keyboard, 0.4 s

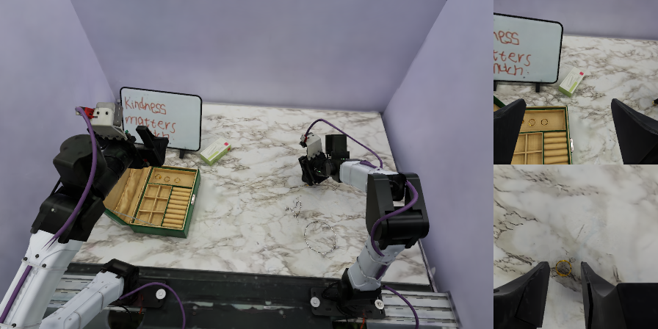R 242 859 557, -34 76 55, 83 -3 56, 34. L -219 536 442, 25 14 96, 95 -23 -22, 87. Camera 900, 2 82 57, 100 -3 0

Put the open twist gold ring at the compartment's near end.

R> d1 f13 s5 k2
